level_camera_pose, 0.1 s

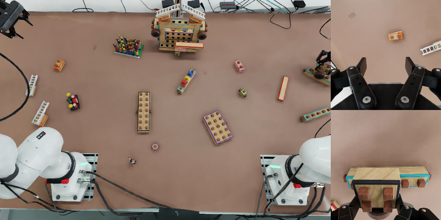R 863 975 561, -20 90 -39, 85 -5 -53, 64. L -642 736 639, 8 99 14, -51 16 -84, 70. Camera 1044, -1 95 33, 100 1 0
R716744390480590461585495447064 L340684410508599514449516416070

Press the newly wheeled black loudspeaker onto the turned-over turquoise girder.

R718744391480590460585495447024
